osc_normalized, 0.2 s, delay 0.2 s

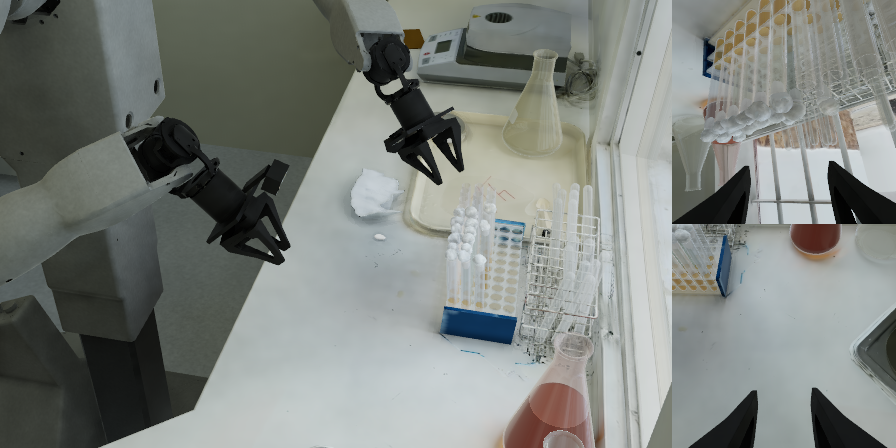R 441 -259 243, 71 -1 -70, -1 -100 0, 33. L 651 28 220, 60 -40 -69, 63 77 11, 49. Base. Camera 718 -1150 994, -17 78 -60, 98 21 0

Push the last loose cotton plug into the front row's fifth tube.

done
